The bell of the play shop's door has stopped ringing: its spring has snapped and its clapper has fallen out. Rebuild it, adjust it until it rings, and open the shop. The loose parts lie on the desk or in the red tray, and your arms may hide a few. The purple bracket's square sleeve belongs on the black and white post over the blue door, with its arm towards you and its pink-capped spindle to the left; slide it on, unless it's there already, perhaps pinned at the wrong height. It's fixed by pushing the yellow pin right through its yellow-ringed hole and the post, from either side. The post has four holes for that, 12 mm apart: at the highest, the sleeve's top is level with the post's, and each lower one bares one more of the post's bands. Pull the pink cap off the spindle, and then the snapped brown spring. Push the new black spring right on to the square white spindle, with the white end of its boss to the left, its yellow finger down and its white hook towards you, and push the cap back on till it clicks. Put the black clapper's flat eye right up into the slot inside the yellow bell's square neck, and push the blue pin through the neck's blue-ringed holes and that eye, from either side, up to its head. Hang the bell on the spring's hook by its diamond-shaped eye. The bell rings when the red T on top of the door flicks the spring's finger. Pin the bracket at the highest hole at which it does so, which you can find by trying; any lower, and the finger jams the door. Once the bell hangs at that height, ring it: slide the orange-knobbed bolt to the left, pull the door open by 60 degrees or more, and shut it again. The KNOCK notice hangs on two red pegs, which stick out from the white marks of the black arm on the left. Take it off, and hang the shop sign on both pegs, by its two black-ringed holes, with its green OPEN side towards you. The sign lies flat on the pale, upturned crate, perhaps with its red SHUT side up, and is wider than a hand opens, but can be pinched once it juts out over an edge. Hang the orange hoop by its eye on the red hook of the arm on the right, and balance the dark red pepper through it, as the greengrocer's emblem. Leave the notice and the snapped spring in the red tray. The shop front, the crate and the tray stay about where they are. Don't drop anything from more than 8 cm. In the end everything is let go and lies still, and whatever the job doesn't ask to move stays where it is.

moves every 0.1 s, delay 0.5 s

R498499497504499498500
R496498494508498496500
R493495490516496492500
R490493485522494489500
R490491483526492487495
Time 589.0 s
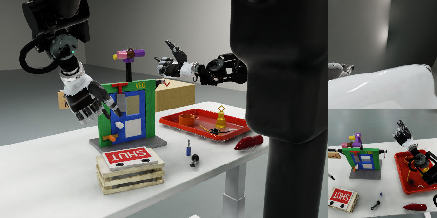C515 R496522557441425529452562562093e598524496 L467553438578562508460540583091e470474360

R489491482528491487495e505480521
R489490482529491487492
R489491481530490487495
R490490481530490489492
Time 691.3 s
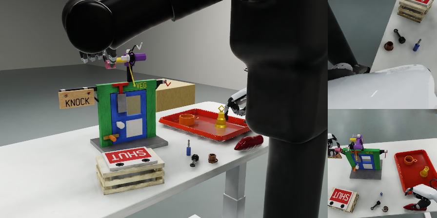C515 R559572488458565437418501557055e641487516 L460522476541586531444497583023e471500375

L499497501
L499498500
hold
hold
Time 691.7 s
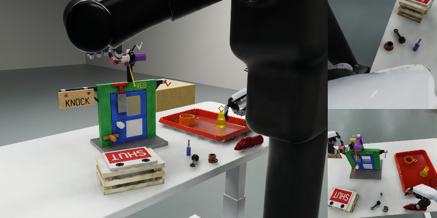C515 R559572488458565437418501557055e641487516 L463521479541586531444496583023e470499378

hold
hold
L501499501
L502499501
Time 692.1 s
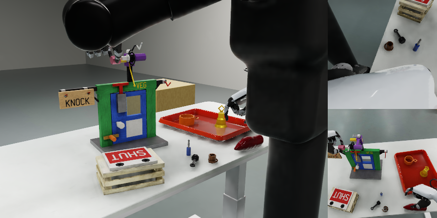C515 R559572488458565437418501557055e641487516 L463520479541586532444496583023e470499378

L504498502499499500490
L505498502e495488502
L505498503e495486500
L499495502
L502498502
L504500502
L505500502e497492501
L504500502e497489500
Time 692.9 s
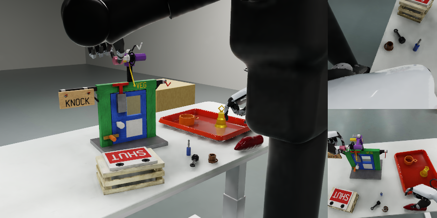C515 R559572488458565437418501557055e641487516 L465521480541586531444497583023e469497379

L501497501
L503498502
L504499502
L505500503e498492502
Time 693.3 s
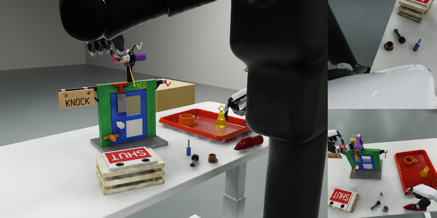C515 R559572488458565437418501557055e641487516 L465520480541586531443497582023e469495379

L504500503e497489501
L503497501
L503497502
L504499502
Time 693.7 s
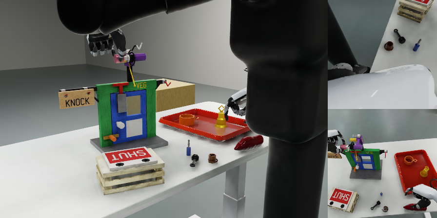C515 R559572488458565437418501557055e641487516 L466520480540586531443496582023e468493379

L504500502
L504500502e497489502
L505500503e497486502
L502497501
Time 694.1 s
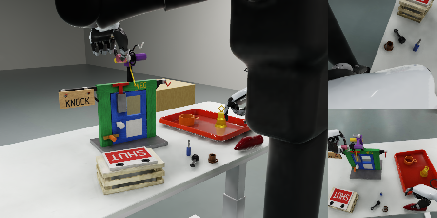C515 R559572488458565437418501557055e641487516 L467519481540586531444496582023e467490379

L503497502
L503499502
L503500502
L504500502e498488502
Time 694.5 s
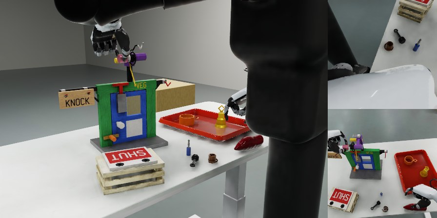C515 R559572488458565437418501557055e641487516 L468520482541586531443497582023e467489379

L505500502e498486502
L500500500
L500500500
hold
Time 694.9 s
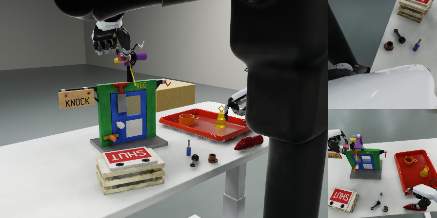C515 R559572488458565437418501557055e641487516 L469519482540586531443496582023e466486380

hold
hold
L501500501
L502500501
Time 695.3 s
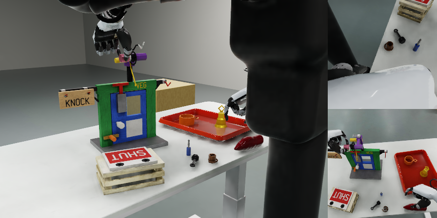C515 R559572488458565437418501557055e641487516 L469519483540586531444496583023e466484380

L503500502
L504500502e499491503
L505500502e499488503
L500500500500500500490
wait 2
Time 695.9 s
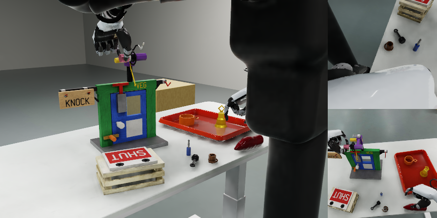C515 R559572488458565437418501557055e641487516 L469519483540586531443496582023e466483380

hold
L501500500500500500523
L501500500500500500523
L501500500500500500516
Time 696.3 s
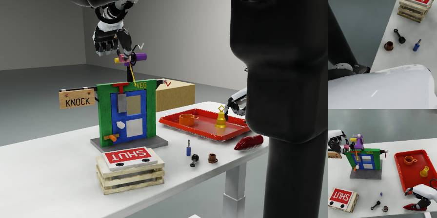C515 R559572488458565437418501557055e641487516 L469520483540586532443496582023e466481380

hold
hold
hold
hold
hold
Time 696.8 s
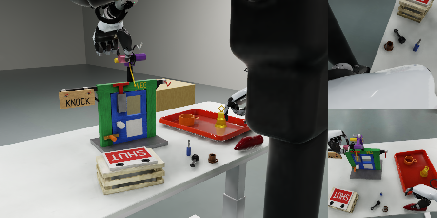C515 R559572488458565437418501557055e641487516 L469520483540586532443496582035e466480380

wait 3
R494505494500498501500 L497491498
R487509488500496501500 L495482497
R474518477500495502493 L489477493502497495500
R464524469501494503493e472543495 L485477490503493490500
R464528465500497501488e474549489 L482486487505489484500e502485479
R469530468498502499491 L483494486506487480500e503487477
R478524477498504498495 L481496485506484478500
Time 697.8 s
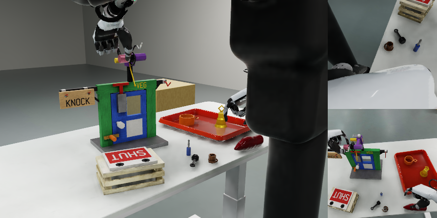C515 R558573487458565436417501555055e639489516 L469518483540586531443497582036e466480379

R485518485498506498500 L483502484505483475500
R493510493499504499500e503518488 L487511483503483472500
R498503495e510512491 L489515483502483471500
L493519485502483471500
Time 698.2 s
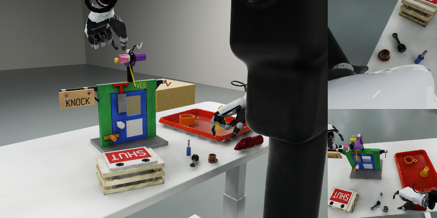C515 R545584477460566436415499552045e629503514 L466511479553574541435504576036e466476374

L496522487502483470500e504500487
L500525488501483470500e503501491
L501522491501483471500
Re508505495 L506524493501484470500
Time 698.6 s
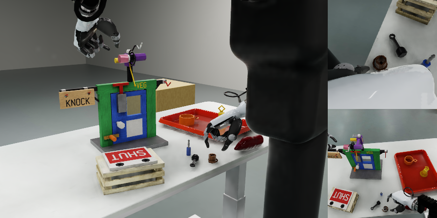C515 R540589471458565437417501556043e624513510 L461512473565547559425527561036e468475366

Re510505494 L509527494500485470500
L513526495500485470500
L515525496501485470500
R498499501 L519524497500486469500
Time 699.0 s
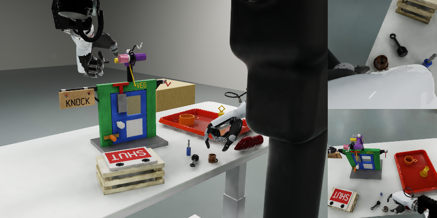C515 R540590471458565437418502557043e626514509 L460520469563515576432558545036e469476361

L521524497500486469500
L522522498500486469500
Re507504495 L523523497498486469500
Re507504495 L524521497498486469500
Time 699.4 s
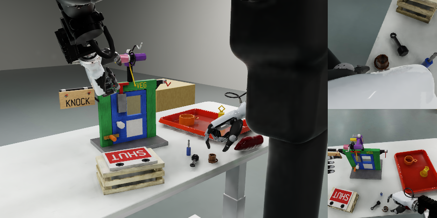C515 R540590471458565437418502557043e628515508 L464529467545489589454583533036e471481359

L525520497498486469500
L525520496497487468500
L526518495496487468500
L526517495495487469500
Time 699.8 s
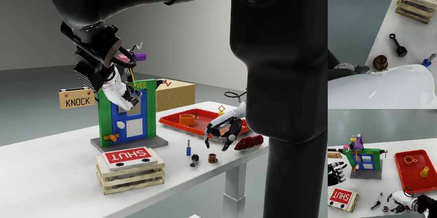C515 R540590471458565437418501557042e628515507 L473538466516474595489596528036e472488358

L527517495495487469500
L526517495494488469496
L527516494494488468500
L526514494494488469500e518522492
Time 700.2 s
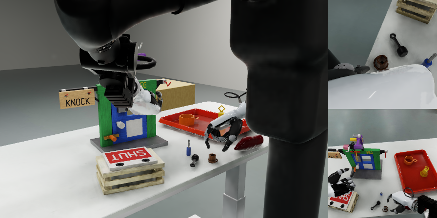C515 R540590471458565437418502557042e629516506 L483545465485477596528592526036e475495356

L526514494493488469500e519521491
L528516492492489467500
L527514493492489468500
Re505502497 L525513493492489469500
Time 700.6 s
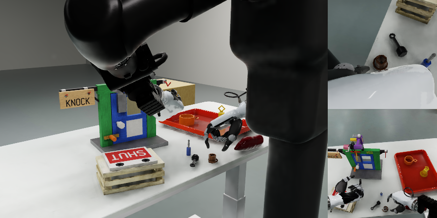C515 R540590472458565437418502557042e630516506 L494552463461498592562573528036e479502354

Re505502497 L525512493492489469500
L521511493493490473500
L519509494494492477500
L513507496496494483500
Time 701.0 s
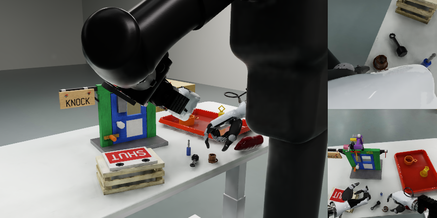C515 R540590472458565437418502557042e630516506 L504556461451528583584542535036e485509352

L509505497497495488500e513508496
L504504498498497494500e510506497
L504504498
L501502499
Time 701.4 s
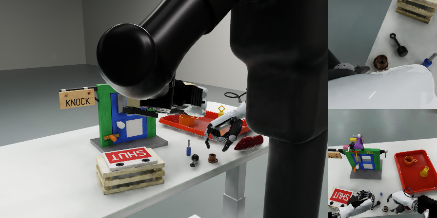C515 R540590471458565437418502557042e631517505 L514560459457555572589509545036e491513350

L500502499
L500502499
L500502499
hold
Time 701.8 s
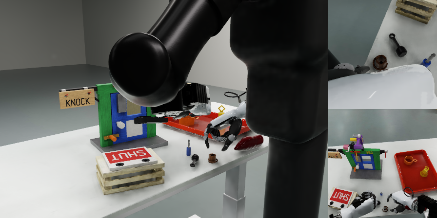C515 R540590472458565437418502557042e631517505 L517561458462563567586498550036e494516349

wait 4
R497504496
R495508492
R492509488
R492510488
R492509488
R493509489
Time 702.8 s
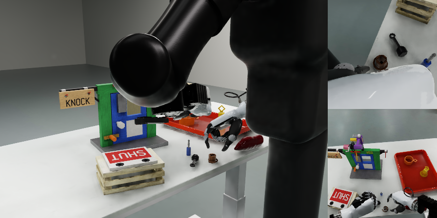C515 R540590472458565437418502557042e630517505 L517561458462564567586498550036e494516349

R496505493499500500460
R498501497499500500460
R499500499500500500485
R499499499500500501485
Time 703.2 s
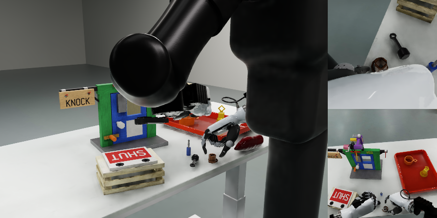C515 R537594468458566437418502557042e627520503 L517561458462564567586498550036e494516349

R499499499500500501485
hold
hold
hold
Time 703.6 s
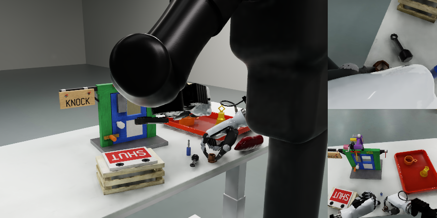C515 R536596466458565437418502557019e626522501 L517561458462564567586498550036e494516349

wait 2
R501491500
R501481501
R506474513502499502490
R510472526503498503490
R513475547505496503490
R512475562507494504490
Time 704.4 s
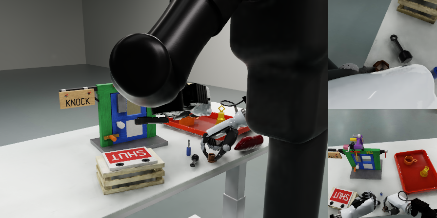C515 R536595466457565437418501557020e626522502 L517561458462564567586498550036e494516349

R512481573505497502490
R512487576
R513494575501502499490
R515498573499503498490
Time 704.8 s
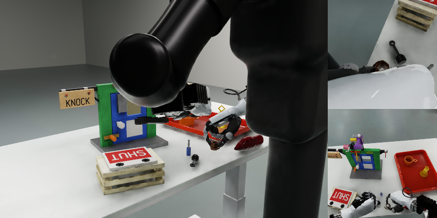C515 R539585471458565437416498554020e631515506 L517561458462564567586498550036e494516349

R512512557497504497490
R506523543498505496490
R501525519498503497490
R498520507498502499490
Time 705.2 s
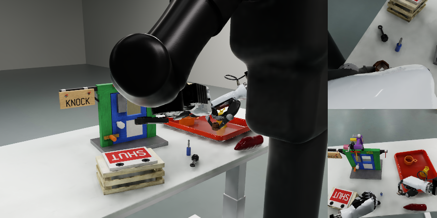C515 R543579498459565437414495550020e637503512 L517561458462564567586498550036e494516349

R498518500
R499517500
R499516499
R500516499
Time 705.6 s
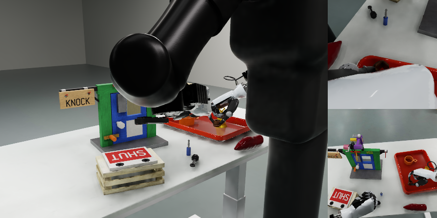C515 R548585519458565437417500555020e635502513 L517561458462564567586498550036e494516349

R500510498
R500503498
hold
hold
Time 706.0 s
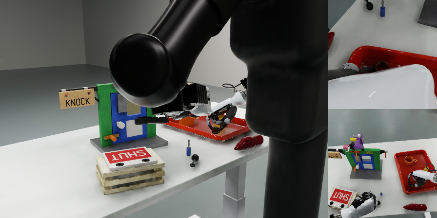C515 R547592520458565436417501556020e631507512 L517561458462564567586498550036e494516349

hold
R500500500500500499524
R500500500500500499524
R500500500500500500518
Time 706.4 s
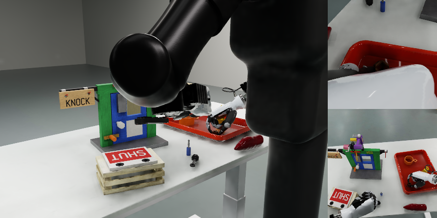C515 R547595520458565436417501556020e630509511 L517561458462564567586498550036e494516349

R500499501500500500505
hold
hold
hold
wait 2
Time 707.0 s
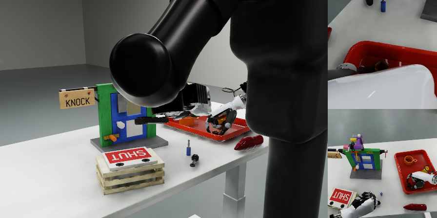C515 R547595519458565436417502556034e630509511 L517561458462564567586498550036e494516349

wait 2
R504494506 L503506504
R507489511 L505512508
R507477509502499503500 L508523516501499498500
R504468503503497505500 L511532523
R500464502509487501500 L514533525
R495463504516479498500 L513528524501500500500
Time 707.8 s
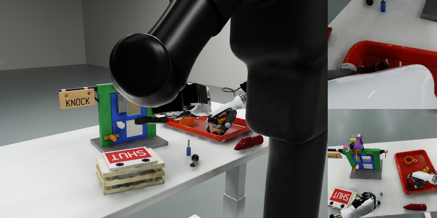C515 R548595520458565436417502556034e630509511 L518562458462564567586499550036e495517350

R496461522521479496500 L510519518
R502463537525482494500 L507512514
R511473552525490492505 L504505508
R518483558524497490505 L501500504
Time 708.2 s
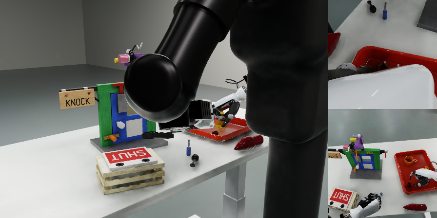C515 R550586521460566436414498552034e634502513 L521573463462565566586498551036e498523356

R522498553521500490500 L500498501
R518506544518501492500
R513512529513501494500
R506511518509501496500
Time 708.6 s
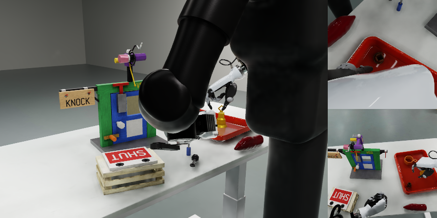C515 R550572531482586452403494525035e634490517 L524581469462564566586498551036e502529363

R501507507504500498500
R500503501
hold
R500501498
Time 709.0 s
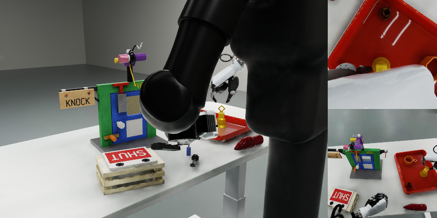C515 R558571551495597478403500524036e634485518 L525581470462564567586498551036e502529364

hold
hold
hold
hold
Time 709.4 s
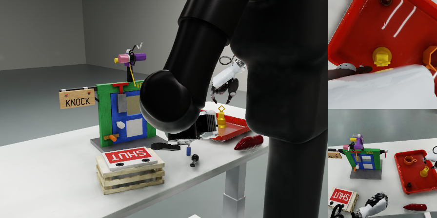C515 R559573554497599484403501524036e633486519 L525581470462564567586498551036e503529364

L499508502
L498516504
L498524505499499501500
L498527507
L498523509
L497517511
L496512512
L496510512
L498505508501499500465
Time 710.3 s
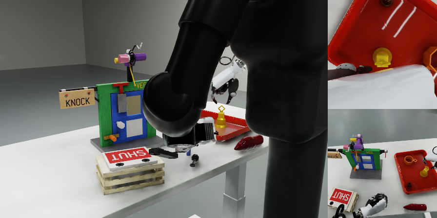C515 R559573554497599484403501524036e633486519 L523588471461564566586499551036e503531367

L500501503501500500465
L501501500500500500490
L501501500499500500490
L500501500499500500490
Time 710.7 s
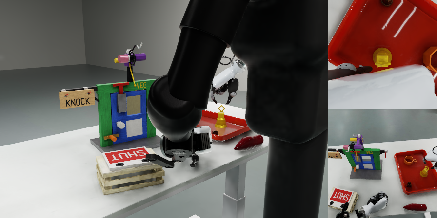C515 R559573554497599484403501524037e633486519 L521595475461564566586499552036e505533373

L500501500
hold
hold
hold
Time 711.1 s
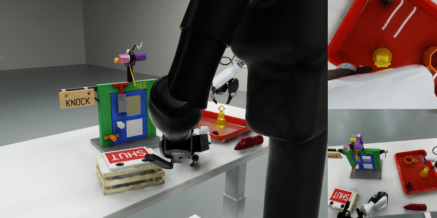C515 R559573554497599484403501524037e633486519 L521596476461564567586498552013e505533376

L500491500
L501481500500500501490
L500476503503503508490
L500478506505506514490
L500480511507509522490
L500481515509511527490
L500482517510512529490
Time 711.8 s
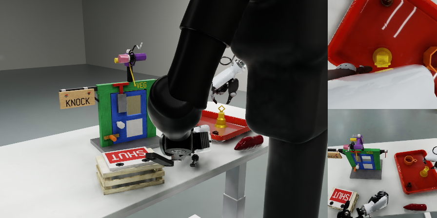C515 R559573554497599484403501524037e633486519 L522593477461564566586499552013e504533375

L498482517510512530490
L497483516510512530490
L497483515510513530490
L496485514509513530490
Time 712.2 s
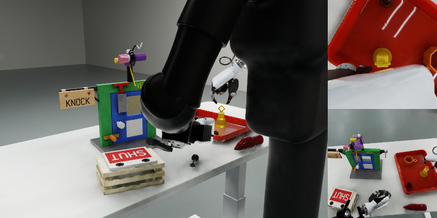C515 R559573554497599484403501524037e633486519 L522586480454548575588517543013e501531374

L494486513509513530490e490494510
L493488511508513531490e491494509
L495491508507513530490
L495491507507513530490
